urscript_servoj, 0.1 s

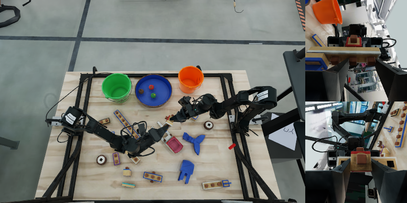R joints -14 93 20 75 -36 80, -2 -74 191, -35 93 3, 18 10 -98, 31. L joints -21 116 59 60 -57 -76, -47 -43 203, 58 -82 2, -17 -10 98, 45. Camera -297 9 1021, 43 1 -90, -1 -100 -2
servoj([-0.2495, 1.6262, 0.3541, 1.3013, -0.6284, 1.3935]) # right
rq_move(155) # right
servoj([-0.3745, 2.0215, 1.0218, 1.0531, -1.0008, -1.3287]) # left
rq_move(111) # left

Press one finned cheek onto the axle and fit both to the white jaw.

servoj([-0.2670, 1.6301, 0.3614, 1.2959, -0.6471, 1.3929]) # right
rq_move(206) # right
servoj([-0.3891, 2.0365, 1.0426, 1.0498, -1.0308, -1.3261]) # left
rq_move(163) # left
